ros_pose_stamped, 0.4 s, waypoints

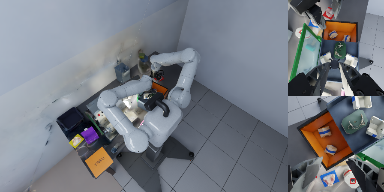R 348 -369 188, -7 6 -100, 38 92 3, 61. L 280 -222 236, 12 -37 -92, -96 -27 -1, 20. Camera -181 348 1260, 38 -41 -83, -72 -69 1
right_pose: {position: {x: 0.3479, y: -0.3693, z: 0.1880}, orientation: {x: -0.193, y: -0.980, z: -0.025, w: 0.040}}
right_gripper: {position: 0.0605}
left_pose: {position: {x: 0.2800, y: -0.2219, z: 0.2364}, orientation: {x: 0.782, y: -0.591, z: 0.161, w: 0.115}}
left_gripper: {position: 0.0204}

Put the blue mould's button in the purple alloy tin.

right_pose: {position: {x: 0.2795, y: -0.2909, z: 0.1808}, orientation: {x: 0.057, y: -0.998, z: -0.004, w: 0.004}}
right_gripper: {position: 0.0614}
left_pose: {position: {x: 0.2911, y: -0.1124, z: 0.2997}, orientation: {x: 0.834, y: -0.517, z: 0.174, w: 0.086}}
left_gripper: {position: 0.0101}
